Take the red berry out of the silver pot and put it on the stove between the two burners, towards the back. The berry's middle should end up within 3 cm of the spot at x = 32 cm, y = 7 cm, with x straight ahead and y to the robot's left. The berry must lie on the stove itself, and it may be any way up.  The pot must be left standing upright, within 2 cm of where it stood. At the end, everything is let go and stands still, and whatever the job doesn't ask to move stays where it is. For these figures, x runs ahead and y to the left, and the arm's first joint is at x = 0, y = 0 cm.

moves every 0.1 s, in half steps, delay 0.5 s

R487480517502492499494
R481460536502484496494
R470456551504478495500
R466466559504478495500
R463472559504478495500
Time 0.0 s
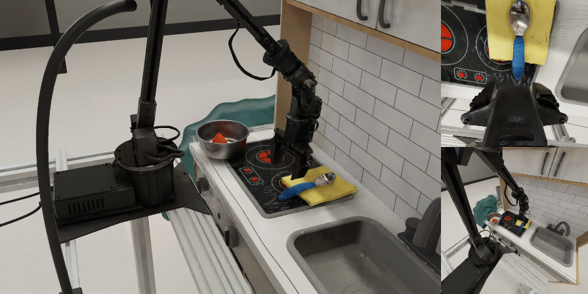C529 R530607422490599497449498586056

R461478563504478495500
R458484565502480496500
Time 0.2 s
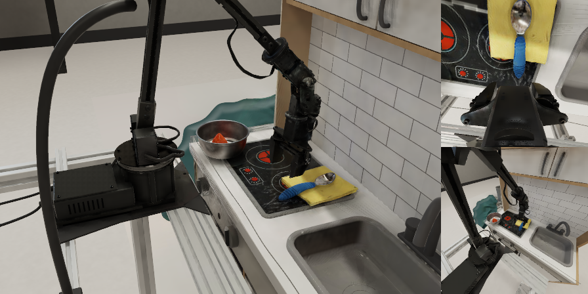C529 R529605423490599496447498585053

R456488566503480498500
R473494542503488498500
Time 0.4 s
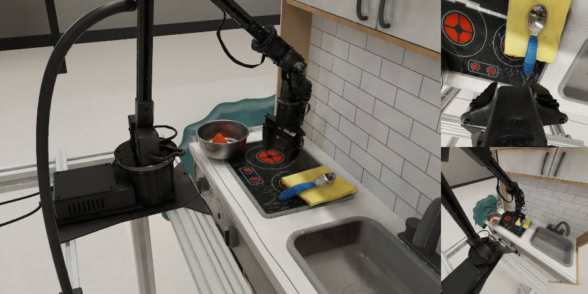C529 R526601428492600496440498580051

R473498542503488498500
R465500555503484498500
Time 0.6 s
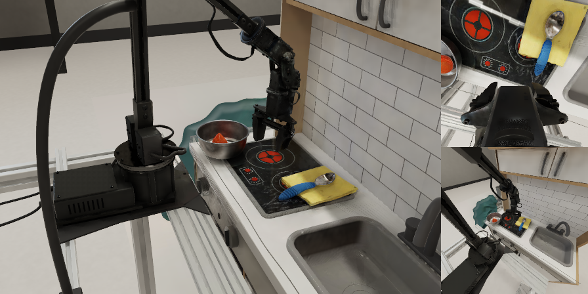C529 R522599433494600496433498574051

R456500566505478496500
R473500544505488496500
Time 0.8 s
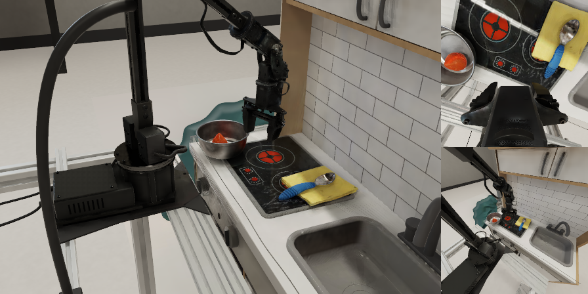C529 R518597439495600496428499569051

R477506539503490498500
R476510545503488498500
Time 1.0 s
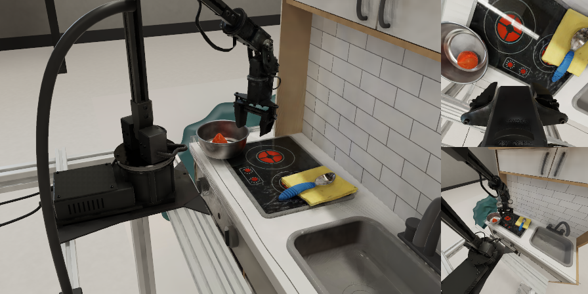C529 R515597443495600497424499566051

R474510549505486496500
R480510544503490498500
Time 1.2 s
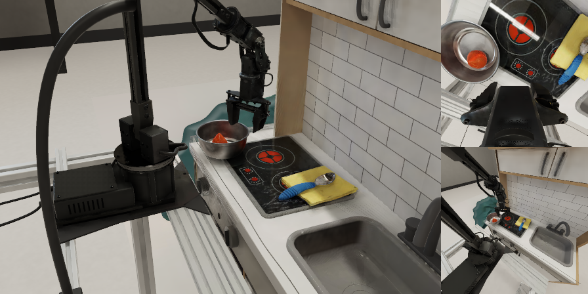C529 R511597448496600496420499560051

R488508528502494499500
R493508525503496498500
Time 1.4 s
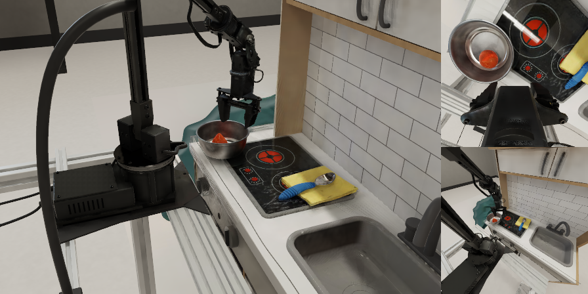C529 R508597451497600496417499556051

R494512522503496498500
R494512522
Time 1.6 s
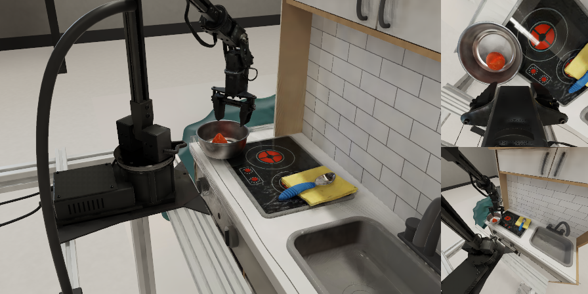C529 R505598455498600497415499552051

R495510521503498498500
R495510521503496498500
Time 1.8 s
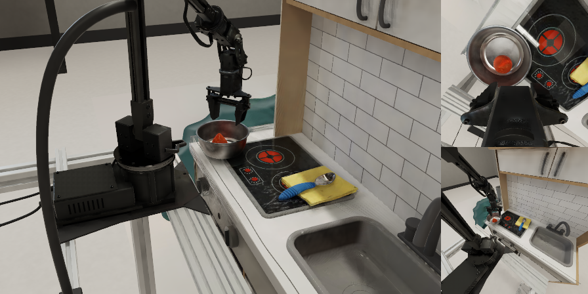C529 R503598457498600497413499549051

R494510519
R494510519502498499500
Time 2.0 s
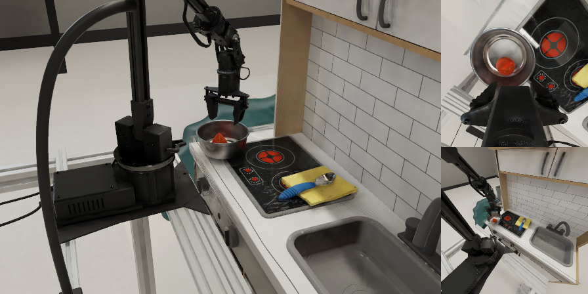C529 R502599459498600498412500547051

R497508517
R501506514
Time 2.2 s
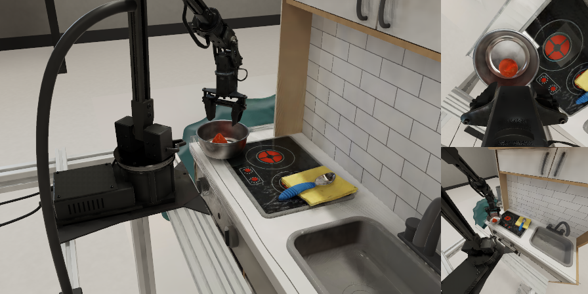C529 R501600460498600498411500545051

R503504510
R503502510
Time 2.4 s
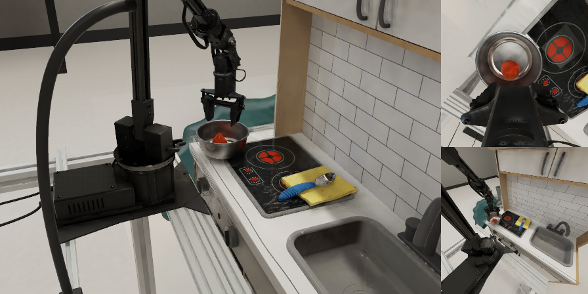C529 R500601461499600498410500544051

R503500510
R503502510
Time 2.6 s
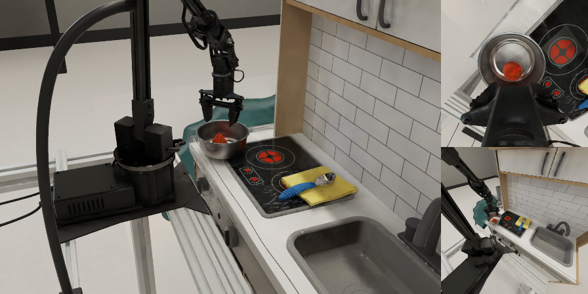C529 R500602462499600498410500543051

R504502509
R503500510
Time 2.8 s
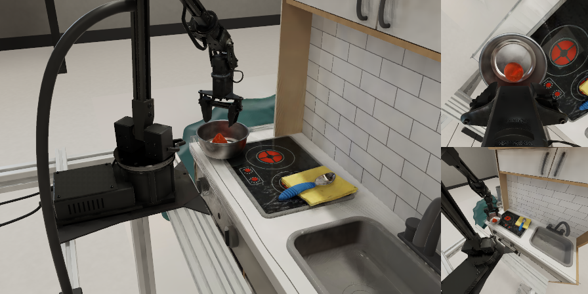C529 R499602462499600498409500543051

R503502510
R504502509
R504500509
R503502510
R503502510
R503500510
R503502508
R501502509
R503502510
R504502509
R503502508
R503502508
R503500510
R503502510
R504502509
R503502508
R503500510
R501502509
R496522501
R490542493
R489550491
R494548495
R498540501
R498532501
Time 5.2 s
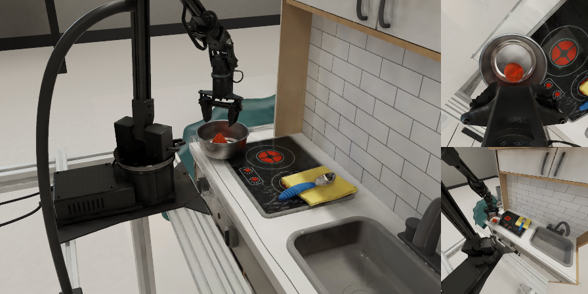C529 R500602463500600500409500543051

R500528503
R500524503
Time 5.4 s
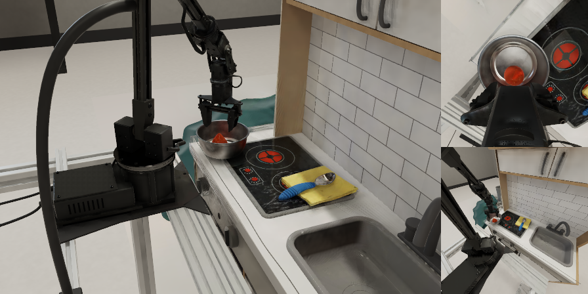C529 R499606462500600501409500542051

R500520503
R498514501
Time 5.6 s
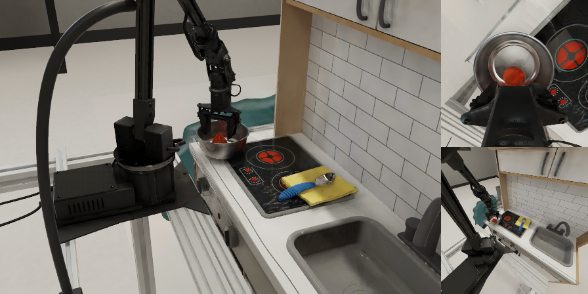C529 R499610462500600500409500542051

R500516503
R500520503
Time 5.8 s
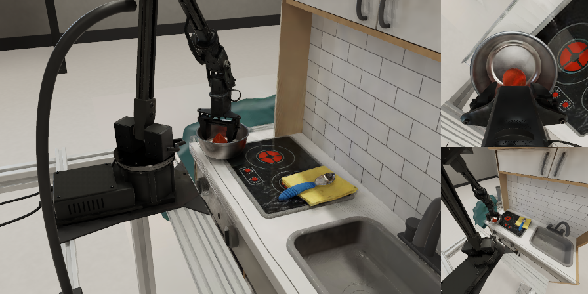C529 R499613462500600500409500542051

R498520501
R498512501500502500460
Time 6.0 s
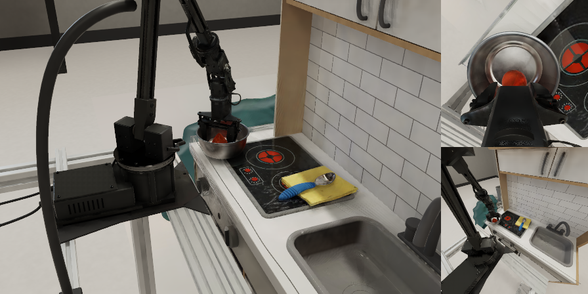C529 R499614462500600500409500542051

R500506503500502500460
R500506503500502500462
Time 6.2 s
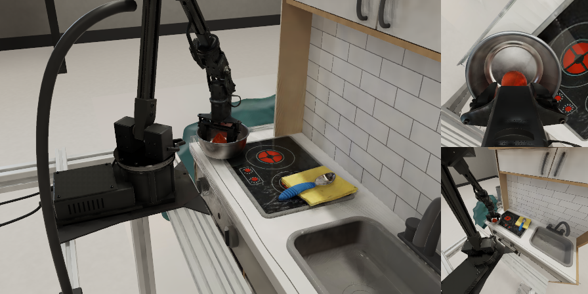C529 R499615462500600500409500542051

R498506504502502499462
R498506504500502500462
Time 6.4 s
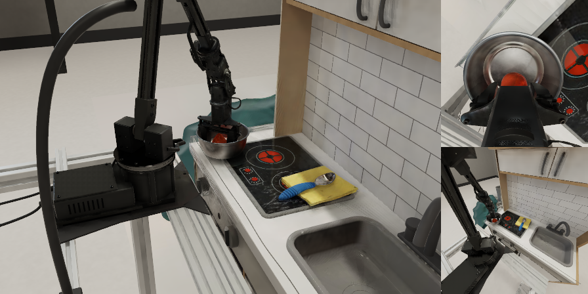C529 R499617462500600500409500542051

R501504504
R500504503
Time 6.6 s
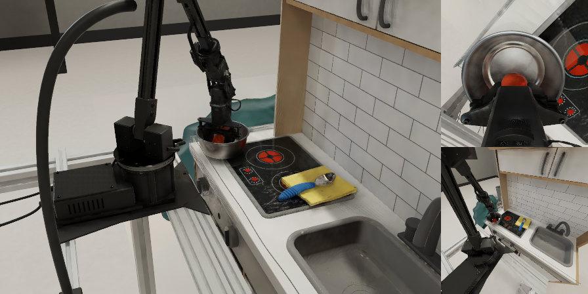C529 R499617462500600500409500542039

R500506503
R500506503
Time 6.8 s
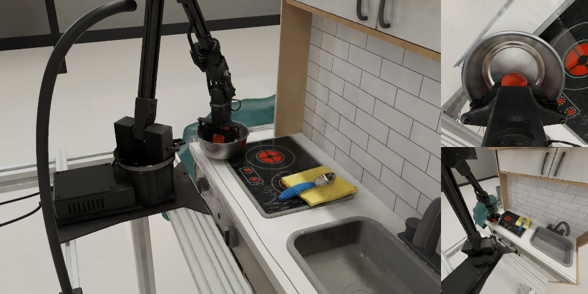C529 R499617462500600500409500542039

R500504503
R500506503
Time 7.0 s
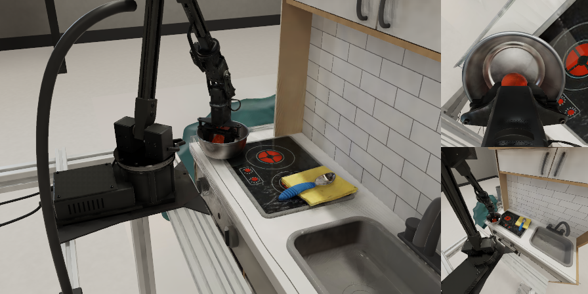C529 R499617462500600500409500542039

R500506503
R500506503
R500504503
R501504504
R500506503
R500506503
R500504503
R500506503
R500506503
R500506503
R500506503
R500504503
R500504503
R500504503
R501504504
R501504504
R500506503
R501504504
R500504503
R501482504
R500458503
R502428503
R509402509506502498490
R536422501508502497490
R560448494508502497490
R564466483503506498490
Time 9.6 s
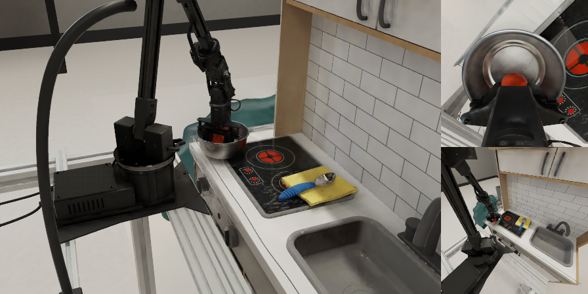C529 R498616461499600498409500542039

R570480484503506498490
R576490482503504498490
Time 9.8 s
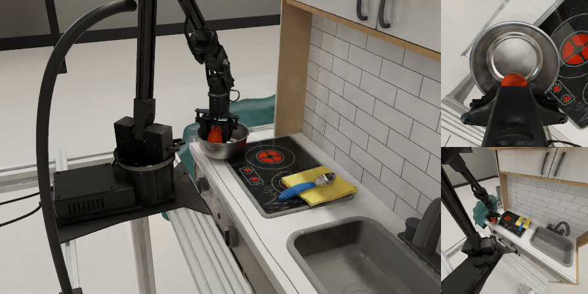C529 R497609460498600496409500542039

R578496475502506499490
R578502475502506499490
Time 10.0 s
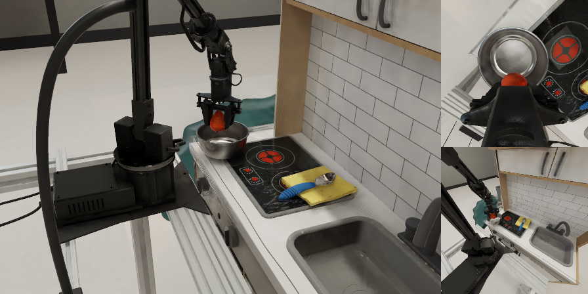C529 R500602460498600498409500540039

R576508475
R576508475500506500490
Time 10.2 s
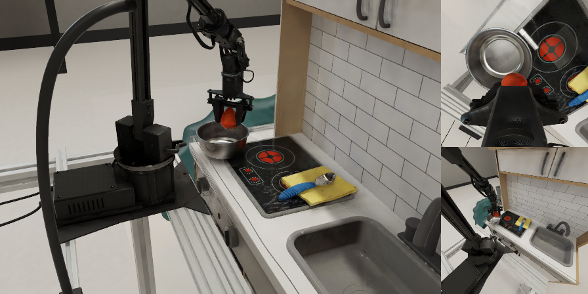C529 R506600458498600498409499541039

R571524476500506500490
R567538476
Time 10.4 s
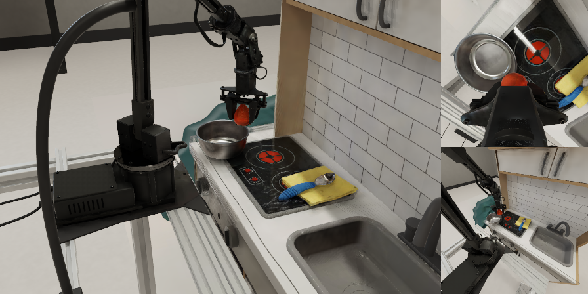C529 R513598456500600500409500541039

R552538480
R536542489
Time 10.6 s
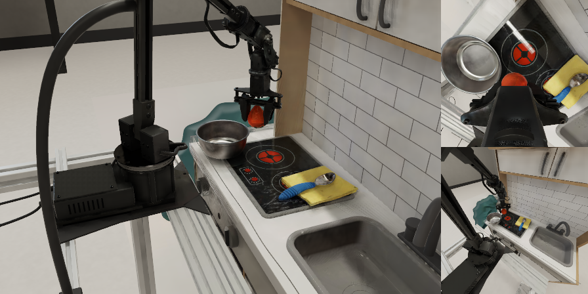C529 R520598454500600501409500541039

R526546496
R521546495
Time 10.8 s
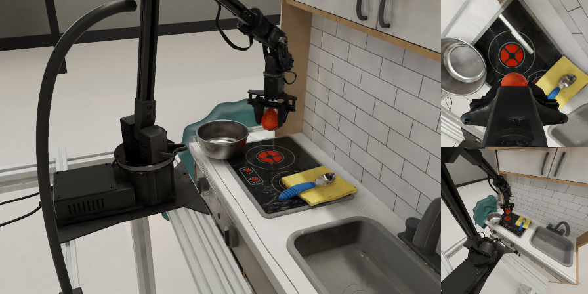C529 R527598452500600500409500541039

R516528498
R511522502
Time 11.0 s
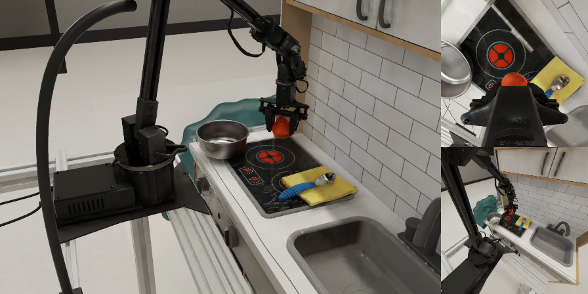C529 R532602449498600499409499542039

R511524502
R508526501
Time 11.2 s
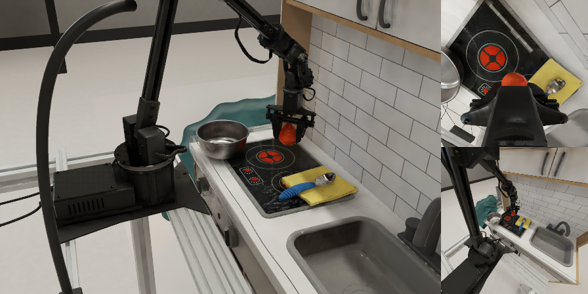C529 R534606448499600500409499542039

R507522500
R507520500
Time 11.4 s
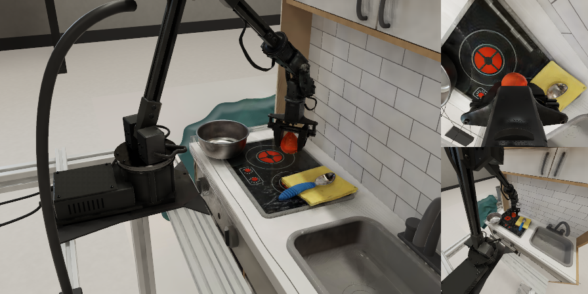C529 R535610448498600499409499542039

R506518501
R507518500
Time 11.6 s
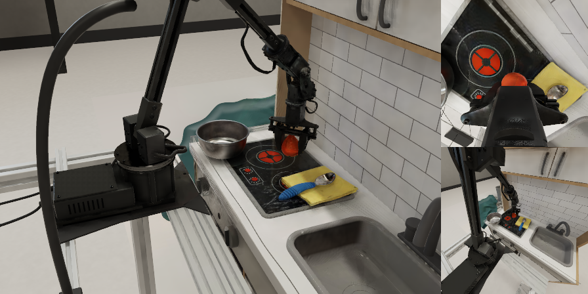C529 R536611448499600499409499542039

R507520500
R506516498
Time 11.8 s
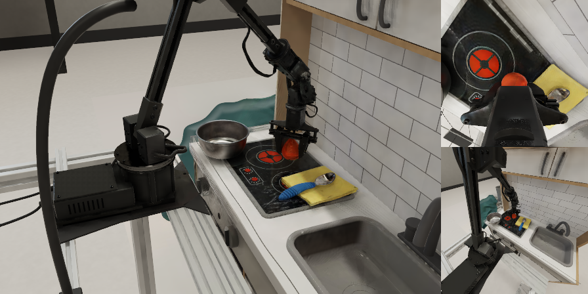C529 R536613448499600500409499542039

R507508500
R506504501
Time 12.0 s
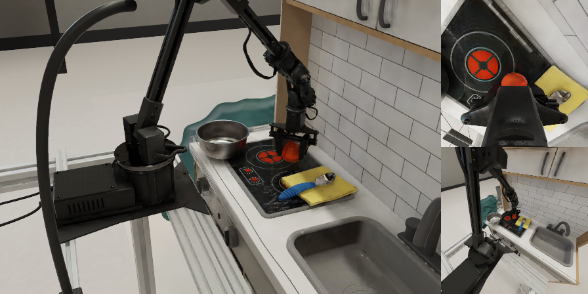C529 R536615448499600500409499542039

R507506500
R507504500
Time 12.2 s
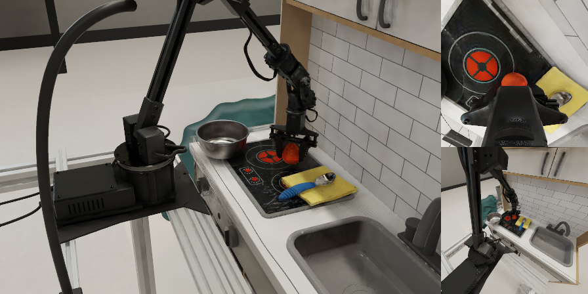C529 R536616448499600500409500542039

R506504501
R507506500
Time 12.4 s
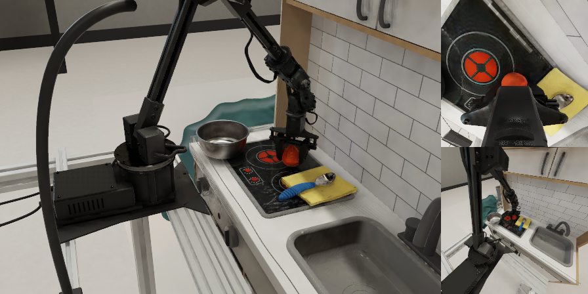C529 R536617448499600500409500542039

R508504501
R507504500
R506506501
R506504501
R507504500
R506504501
R507504500
R507504500
R508504501
R508504501
R506506501
R507504500
R506504501
R506504501
R507504500
R507504500
R508504501
R507504500
R507504500
R506504501502502499518
R506504501502502499518
R507504500502502499515
R507504500
R507504500
R507504500
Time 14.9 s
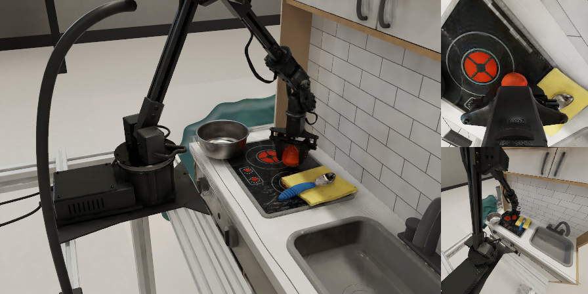C529 R536617448499600499409500542040

R507504500
R502478499
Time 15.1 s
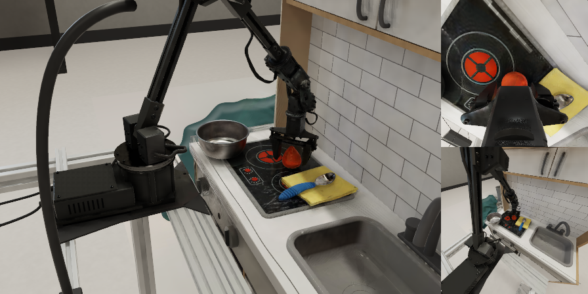C529 R536617448499600499409500542054

R500450500
R493428497
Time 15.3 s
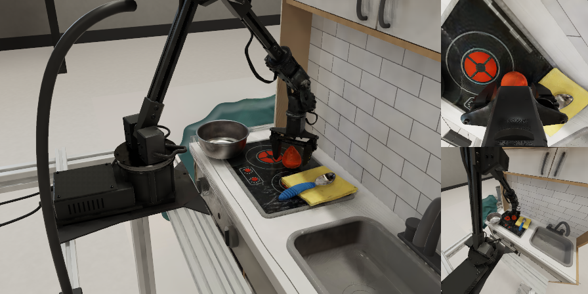C529 R536617448499600500409500542055

R490412497
R481424494
R474440492
